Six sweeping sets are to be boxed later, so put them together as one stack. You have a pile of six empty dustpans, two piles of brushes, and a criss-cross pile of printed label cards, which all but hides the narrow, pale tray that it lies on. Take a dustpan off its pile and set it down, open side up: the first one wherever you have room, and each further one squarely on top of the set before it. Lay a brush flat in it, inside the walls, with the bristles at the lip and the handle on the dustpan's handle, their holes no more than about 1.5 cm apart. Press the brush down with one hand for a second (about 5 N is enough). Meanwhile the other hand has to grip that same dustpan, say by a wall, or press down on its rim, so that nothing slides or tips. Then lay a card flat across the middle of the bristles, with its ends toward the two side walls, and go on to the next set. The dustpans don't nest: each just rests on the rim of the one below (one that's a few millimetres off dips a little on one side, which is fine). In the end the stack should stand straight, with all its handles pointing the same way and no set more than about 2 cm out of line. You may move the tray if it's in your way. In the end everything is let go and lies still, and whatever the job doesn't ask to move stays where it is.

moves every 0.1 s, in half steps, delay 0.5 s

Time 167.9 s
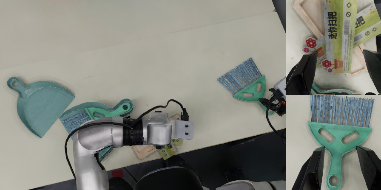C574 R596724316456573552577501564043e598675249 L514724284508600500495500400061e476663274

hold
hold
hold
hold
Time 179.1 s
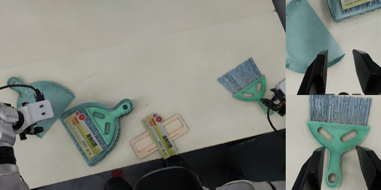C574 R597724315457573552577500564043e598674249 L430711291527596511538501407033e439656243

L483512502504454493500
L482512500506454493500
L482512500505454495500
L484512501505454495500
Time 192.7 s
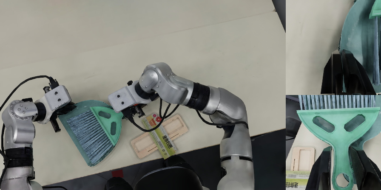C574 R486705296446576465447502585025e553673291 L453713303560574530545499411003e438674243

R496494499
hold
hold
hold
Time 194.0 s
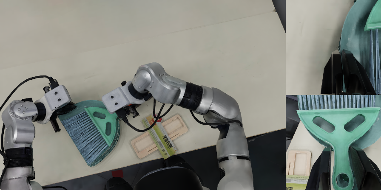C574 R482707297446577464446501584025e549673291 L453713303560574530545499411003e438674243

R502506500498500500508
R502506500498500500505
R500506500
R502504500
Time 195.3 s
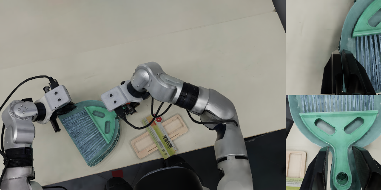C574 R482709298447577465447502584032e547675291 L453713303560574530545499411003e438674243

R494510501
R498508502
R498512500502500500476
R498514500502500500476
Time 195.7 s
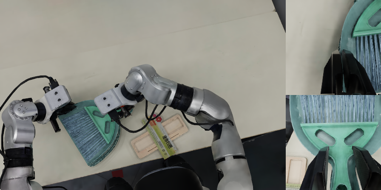C574 R477709295447576463445502583032e544674291 L453713303560574530545499411003e438674243

R498512500500500500487
R500512500
R504514501
R504514501
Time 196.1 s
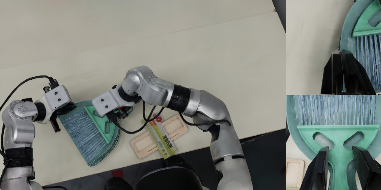C574 R477710295447576463444501583022e543675290 L453713303560574530545499411003e438674243

R506512501
R506512501
R506512501
R506512501
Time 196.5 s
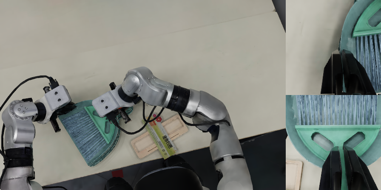C574 R476711295446576463443500582007e543676290 L453713303560575530545499411003e438674243

R506512501
R506512501
R506512501
R506512501
R506512501
R506512501
R506512501
R506512501
R506512501
R506512501
R506512501
R506512501
R506512501
R506512501
R506512501
R502492500
R500474500
R510456502500506500500
R518442502501508506500
R543458507498522510506 L500502500500500500514
R559480509496532509506 L500500500500500500512
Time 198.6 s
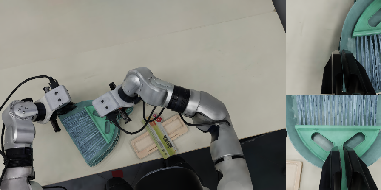C574 R476711295446576463443500582007e543675290 L453713303560575530545499411003e438674243

R544492503496524507500 L500500500500500500508
R543494501496524507506 L500496502
R552494507498530508505 L500494502
R545496508499526506500 L500494502
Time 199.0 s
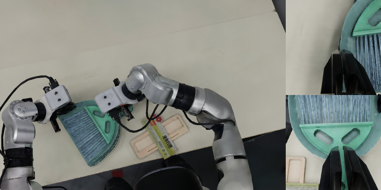C574 R480705297443576468450499587009e548674291 L453713303560575530545499411005e438674243

R544492505498526508506 L506470499500502502500
R553494511498532508506 L511444496500506502500
R547496510499526506500 L511452496
R545492510500526508506 L534472485497518505507
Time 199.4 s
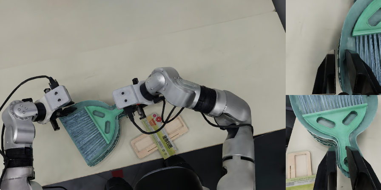C574 R491706300436574478468500595017e559676289 L453713303560575530545499411014e438673243

R554496514500532508506 L553484475496530511507
R548498512501526506500 L545488479497526512500
R547492512502526509506 L546496477495528513506e503478507
R556496516502532509505 L553496475495532515506e504476511
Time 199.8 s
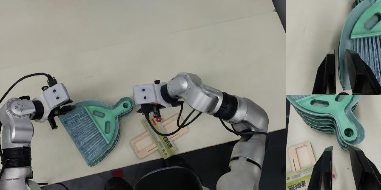C574 R501707302431572489485501599022e570680285 L453706303559576528544500410014e437671243

R548498512501526506500 L544498477496526511500
R546492514505526507506 L547508473494528511507
R557496519505532507506 L553504475495532513506
R550498513503526507500e527516459 L543502483497526514500
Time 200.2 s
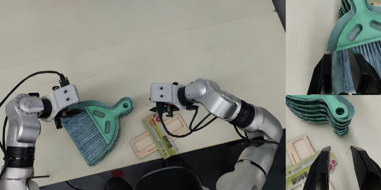C574 R509707304428569501501500600030e578682280 L460704300557580519531500405023e438668243

R550490517504528509505e523516458 L543506481497528514507
R561494521507534508505 L548508478499532516507
R555500520505528503500 L541506482499528512500
R553494520507528504500 L541508482501528513507e512482521
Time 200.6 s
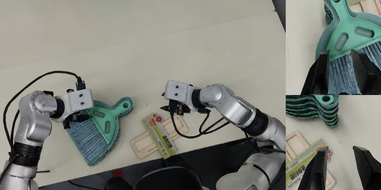C574 R520709306428568515521501598038e584684273 L469703296554584507514500401032e438665245

R561496521505532505500 L547512483501532515506e515480526
R552500513503526505500 L543512483499528512500
R553494520507528506500 L543520479497530512507
R563500520507532506500 L543518483501532513507
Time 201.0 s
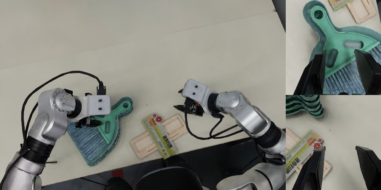C574 R530710309429565529539502592043e589687264 L476703293547588498496500400038e440664249

R554502516503528505500 L537514488504528511500
R557498519505530503500 L535516489505528513506
R569502523505534503500 L541520488505532513506e526486530
R560508515504528501500 L537516492506526511500e525484528
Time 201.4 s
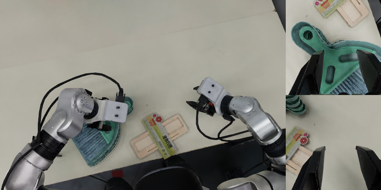C574 R538710312433562541553501585043e592689257 L482705291540591491482499402047e442662253

R557502519506526501500 L535522487504528511505
R556502516504528501500 L545528483504534511505
R545506512502522500500 L556534486507542514506
R524504503500512498500 L553536491511542515500
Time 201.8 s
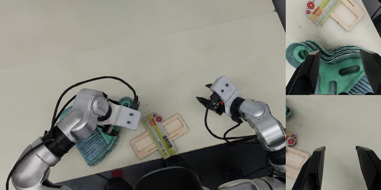C574 R548711314440559554568503573043e593691251 L490707289531594487463500407056e446662257

R511504498 L551538493513544515500
R507504497 L548538494514542513500
R503506495 L531526499510528508500
R503506495 L526524502509522508500e533494517
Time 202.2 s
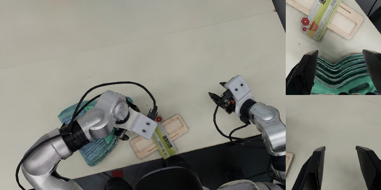C574 R557711317448556564578502562043e593692247 L498712287522596484446499416062e452661263

R503504497 L524522501509522506500e534492515
L527526498507524506500
L519522498505518505500
L518518502505516505500
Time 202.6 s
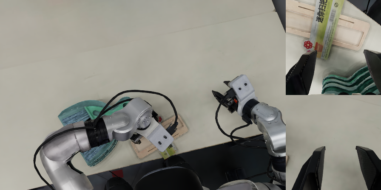C574 R558711318449557565579502561043e592693246 L507718285512598486427499431064e459663269

L516514501505514503500
L514512503505512503500
L512512501505512503500
L514512501505512503500
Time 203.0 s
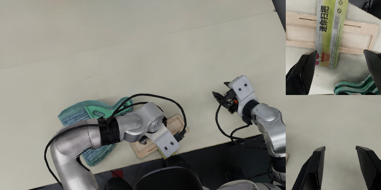C574 R558712317449557565579502561043e593693246 L511721284507599489420499440064e464663271

L512510503505510503500
L508506502504506501500
L503502503
hold
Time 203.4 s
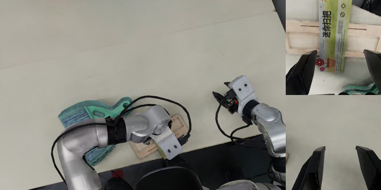C574 R558712317450557565579501561043e593692246 L513724284505599490416499446064e468664273

hold
hold
L503514503502504500500
L507528506502506502500
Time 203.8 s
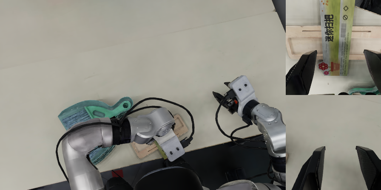C574 R558712317450557565579501561043e593692246 L515725284504600492414499449064e470664273

L505536505
L502536502
L500530502
L500524500
L500516500
L500512498
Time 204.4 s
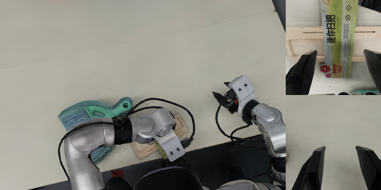C574 R558712317450557565579501561043e593692246 L516728285503600492413499451064e471666273

L500508498
L500506498
L500504498498500500476
L500502498498500500476
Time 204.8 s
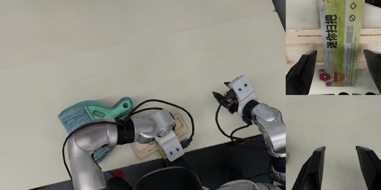C574 R558712317450557565579501561043e593692246 L515732285503600493413499451064e472668274

L500502498498502500486
L500502498500502500494
L500502498500500500494
L500502498500500500494
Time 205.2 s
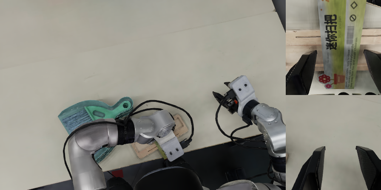C574 R558712317450557565579501561043e593692246 L515733285503600493413499451054e472669274

L500494498500500500504
L500484498
L500462498
L502440500
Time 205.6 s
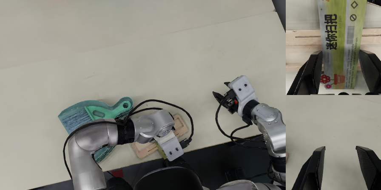C574 R558712317450557565579501561043e593692246 L515733285503600492412499452047e472669274

L504452499
L505474497
L505490497
L502492500
L502494500
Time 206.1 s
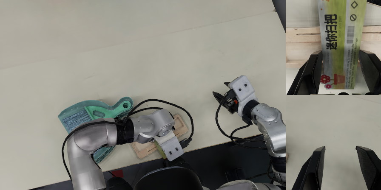C574 R558712317450557565579501561043e593692246 L515729286502600493413499452047e471667274

L502494500
L502494500
L502496500
hold
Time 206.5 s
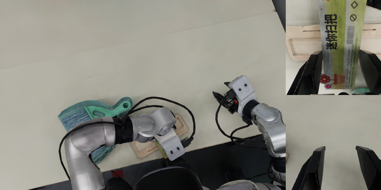C574 R558712317450557565579501561043e593692246 L515726285503600493413499452047e471665274

hold
hold
L487480495504498501500
L475458493507498504500
L450436487509496504500
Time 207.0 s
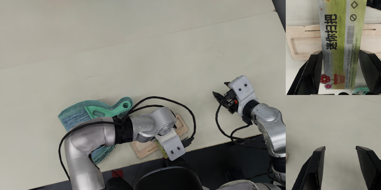C574 R558712317450557565579501561043e593692246 L516725285503600493412499452047e470663273

L434428482509496504500
L424440484507496504500
L430454485
L437468488500502502500
L434474494
L428478495498500500500e453482445
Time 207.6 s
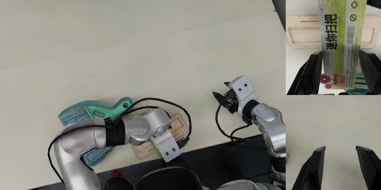C574 R558712317450557565579501561043e593692246 L507715285501600499415501448047e463658270

L427482497e457484444
L425490496496500499500
L423498498493500496500
L422500502493498496500
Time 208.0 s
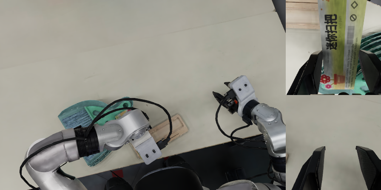C574 R558712317450557565579501561043e593692246 L495708283500600501415501447047e452652261

L420504503492498498500
L417506505492498498500
L419508505493498496500
L430510503493498496500
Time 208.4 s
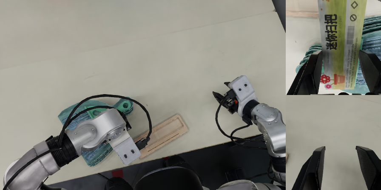C574 R558712317450557565579501561043e593692246 L482704283502600501416502446047e445651252

L436510503493498496500
L459522501494498499500
L478534499e501500504
L492536498e503498507
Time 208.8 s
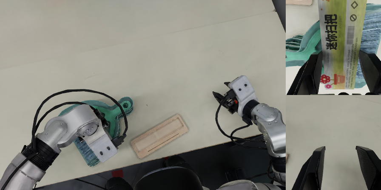C574 R558712317450557565579501561043e593692246 L468704284504600498417502444047e441652246

L493534496
L493528494
L495522497
L497514497
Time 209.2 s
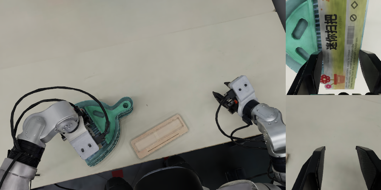C574 R558712317450557565579501561043e593692246 L461707285506600495417502444047e440654244

L497510497
L497508497
L497506495
L497506495496500499514
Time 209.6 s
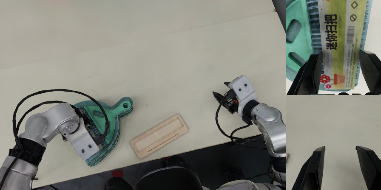C574 R558712317450557565579501561043e593692246 L460710285506600495417502444047e440654245

L497506495496500499510
L497506497498498500506
hold
hold
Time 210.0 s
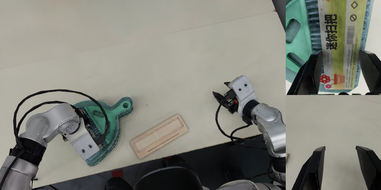C574 R558712317450557565579501561043e593692246 L460711285506600495417502444047e440654245

hold
L500490500
L500480500
L502456500
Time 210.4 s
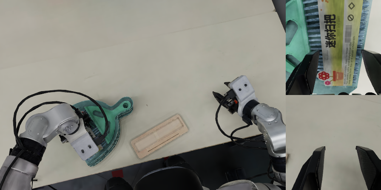C574 R558712317450557565579501561043e593692246 L460711284506600494417502444057e440654245

L502436500
L503450503
L504474501
L502492500
L503494503
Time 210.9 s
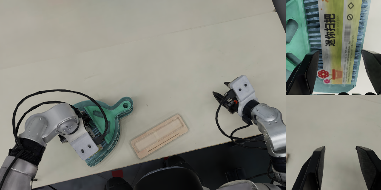C574 R558712317450557565579501561043e593692246 L460709284505600494417501444057e440653245

L501494504
L503496505
L501496504
hold
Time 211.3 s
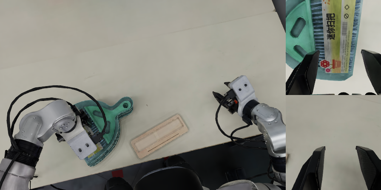C574 R558712317450557565579501561043e593692246 L460703284506600493418501443057e440651244

hold
hold
hold
L476496499500492500500
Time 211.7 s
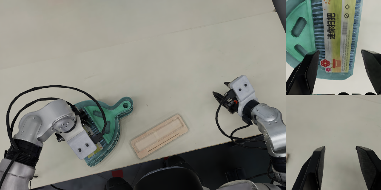C574 R558712317450557565579501561043e593692246 L460703284506600494418501443057e440651244

L451492500500482500500
L431488499500470500500
L429490499498468500500
L444494496498472500500
L452496496498476500500
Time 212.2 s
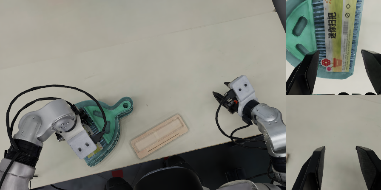C574 R558712317450557565579501561043e593692246 L459702285506600494418502443057e440651243

L458496495498476502500
L462496496496478501500e502488498
L468498495496480499500e504486499
L477502493496486499500
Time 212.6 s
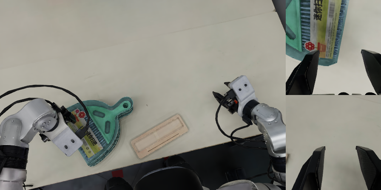C574 R558712317450557565579501561043e593692246 L448700285507600497429503430057e439651241

L482508490496488499500
L483502494498488500500
L480498498498486500500
L480498498498486500500
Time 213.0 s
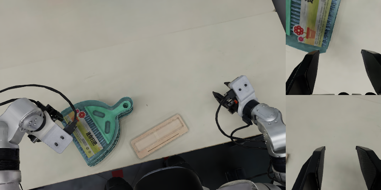C574 R558712317450557565579501561043e593692246 L442697285506600498438502422057e439651240

L480500496498488500500
L487502495498492500500
L491504496498494502500e503490503
L495506495e503490503
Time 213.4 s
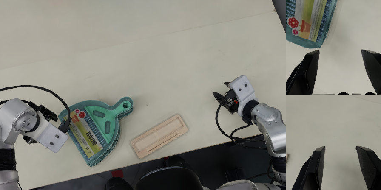C574 R558712317450557565579501561043e593692246 L439697285507600498443502418057e440650240

L495508493
L498512491
L499506496
L500504498
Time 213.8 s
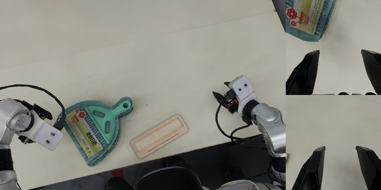C574 R558712317450557565579501561043e593692246 L437697285507600498447503415057e440650240

hold
hold
hold
hold
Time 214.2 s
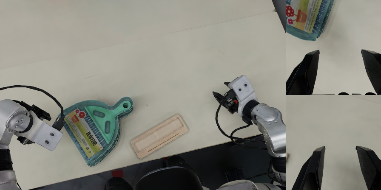C574 R559712317450557565579501561043e593692246 L437697284507600498448502415057e440649240

hold
hold
hold
hold
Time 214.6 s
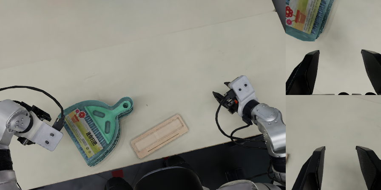C574 R559712317450557565579501561043e593692246 L436698284507600497448501414057e440649240

hold
hold
hold
hold
